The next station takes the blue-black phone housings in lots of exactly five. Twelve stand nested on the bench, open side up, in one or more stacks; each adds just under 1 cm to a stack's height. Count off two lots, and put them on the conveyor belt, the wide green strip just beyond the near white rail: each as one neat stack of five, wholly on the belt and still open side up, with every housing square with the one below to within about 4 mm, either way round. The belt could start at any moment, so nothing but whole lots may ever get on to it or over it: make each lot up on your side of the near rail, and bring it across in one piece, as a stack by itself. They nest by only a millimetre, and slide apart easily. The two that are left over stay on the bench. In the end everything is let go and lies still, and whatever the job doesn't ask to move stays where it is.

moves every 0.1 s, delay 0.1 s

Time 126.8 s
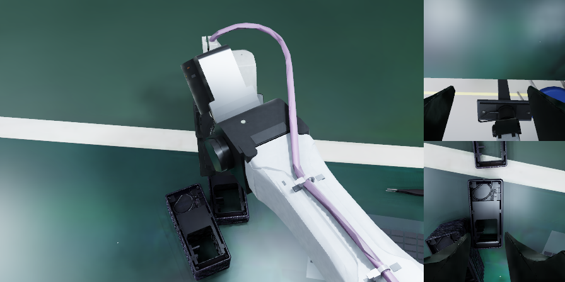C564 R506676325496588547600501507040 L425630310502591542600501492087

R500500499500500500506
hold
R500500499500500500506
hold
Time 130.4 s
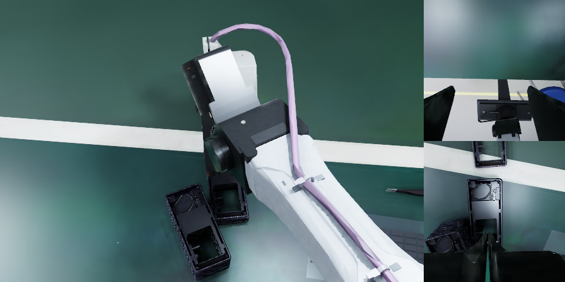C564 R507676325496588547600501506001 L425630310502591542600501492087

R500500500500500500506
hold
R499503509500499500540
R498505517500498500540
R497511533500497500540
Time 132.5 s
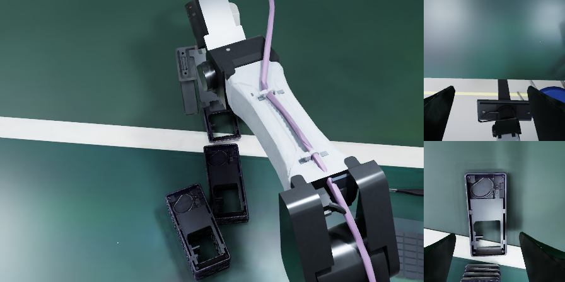C564 R504692359494587548599500512076 L425630310502591542600501492087

R500512502
R500508501
R499503501
hold
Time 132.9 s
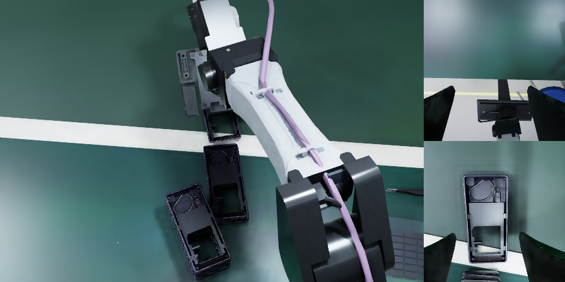C564 R504695359493588546599501514076 L425630310502591542600501492087

hold
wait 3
R500508498
R499517498499499499500
R500521497
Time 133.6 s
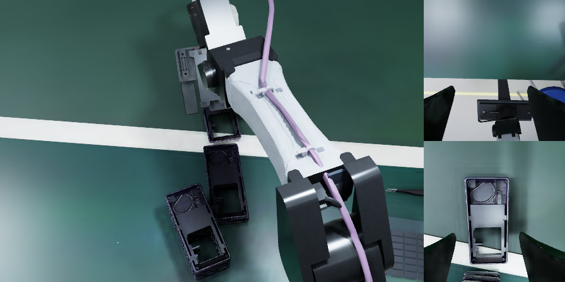C564 R504695360492587548599501514076 L425630310502591542600501492087

R501527493497499498500
R502524491497499498500
R502518492497500499500
R501512493
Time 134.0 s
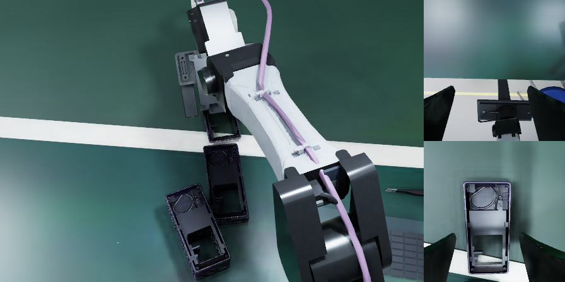C564 R504699361492587548599501515076 L425630310502591542600501492087

R501510494
R501510494
R501510494
R500508494
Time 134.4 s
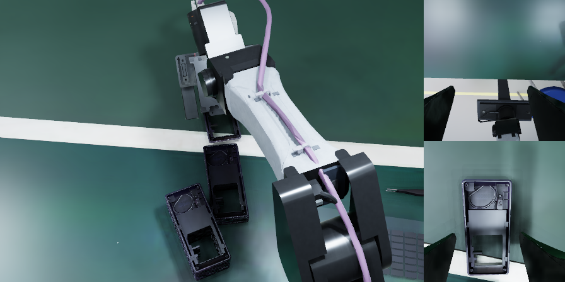C564 R504700360492588547599501515076 L425630310502591542600501492087

R500505497
R499502498
hold
hold
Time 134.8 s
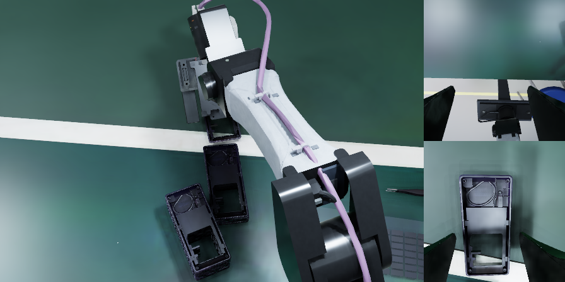C564 R505701359492588546599501515076 L425630310502591542600501492087

hold
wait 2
R500500500500500500495
R500499500500500500495
R500499500500500500492
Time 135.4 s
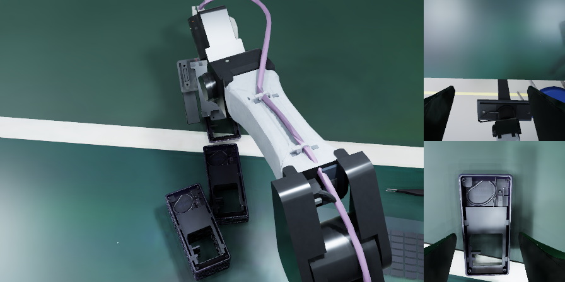C564 R505701359493588546599501515074 L425630310502591542600501492087

R500499500500500500492
R500499501500500500492
R500499501500500500492
R500499501500500500492
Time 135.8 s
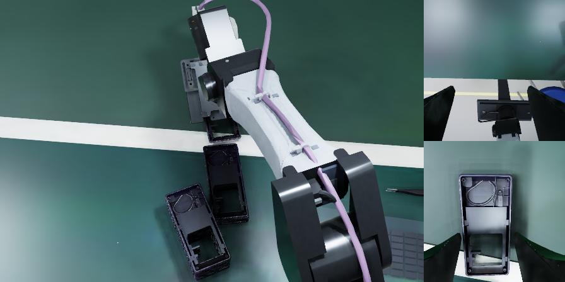C564 R505701359493588546599501515062 L425630310502591542600501492087

R500499501500500500492
R500499501500500500492
R499499501500500500492
R499499501500500500495
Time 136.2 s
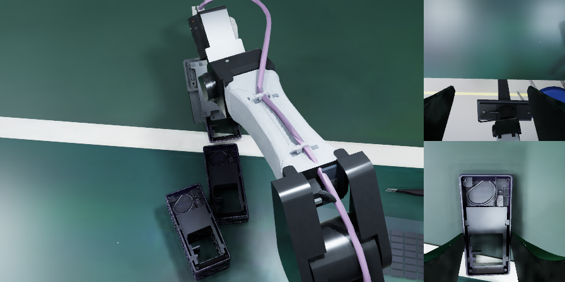C564 R505701359493588546599501515055 L425630310502591542600501492087

R499499501500500500495
R499496502501500500506
R499492503502500501500
R499487504503500501500
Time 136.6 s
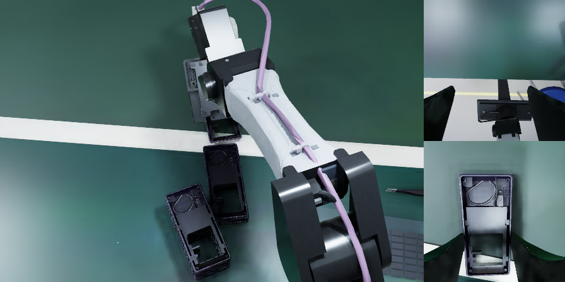C564 R505701359493589546599501515055 L425630310502591542600501492087

R498481504504500501500
R498471504504500501500
R499461504503500501500
R498443507504500501500
R496429509505500502500
R496429496506499502500
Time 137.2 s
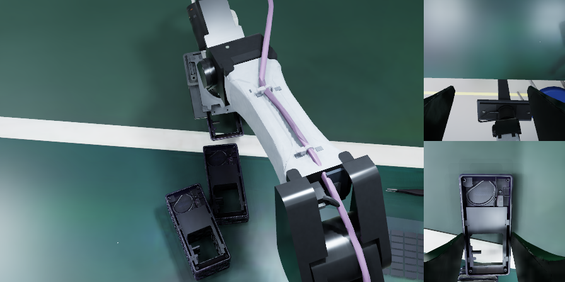C564 R505693357494590542599500515055 L425630310502591542600501492087

R496439482505497502500
R499457455503496501500
R497464438504494502500
R496469429505492502500
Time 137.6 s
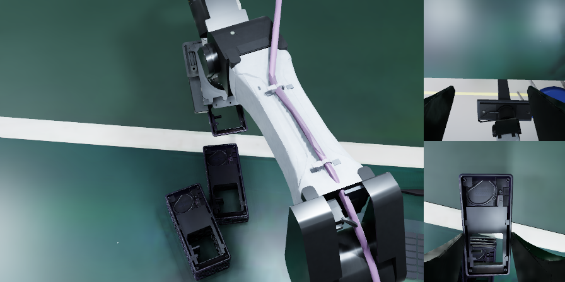C564 R505682350493591542599500516055 L425630310502591542600501492087

R496473427505492502500
R498479427504493502500
R499484427504493502500
R500486428504493502500
